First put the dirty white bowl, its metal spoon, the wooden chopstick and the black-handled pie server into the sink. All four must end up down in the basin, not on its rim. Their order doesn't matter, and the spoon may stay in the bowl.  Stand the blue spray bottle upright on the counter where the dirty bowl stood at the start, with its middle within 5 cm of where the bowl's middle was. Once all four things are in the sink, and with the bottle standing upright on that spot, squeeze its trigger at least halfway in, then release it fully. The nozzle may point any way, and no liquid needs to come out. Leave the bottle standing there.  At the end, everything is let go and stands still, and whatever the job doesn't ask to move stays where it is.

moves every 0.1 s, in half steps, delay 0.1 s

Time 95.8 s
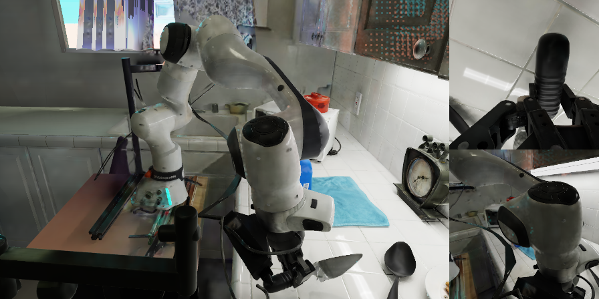C523 R534619359524596511460499592031e481511457

R502506496
R503504493
R502502492
R502502492
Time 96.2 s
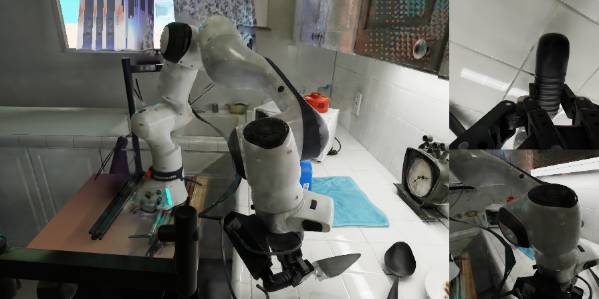C523 R534619360523597512460499592031e481511457

R502502492
R502502492
R502502492
R503502493
R502502496
R502502496
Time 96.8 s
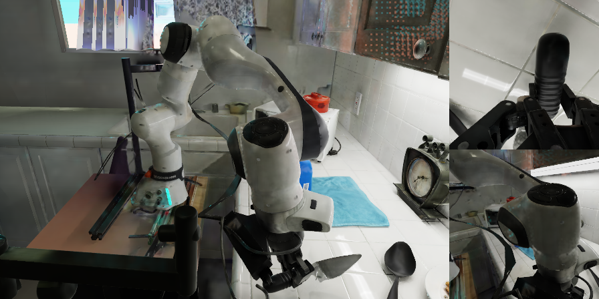C523 R534619360524597511460499592031e481511457

R502504496
R502502496
R501502497
hold
hold
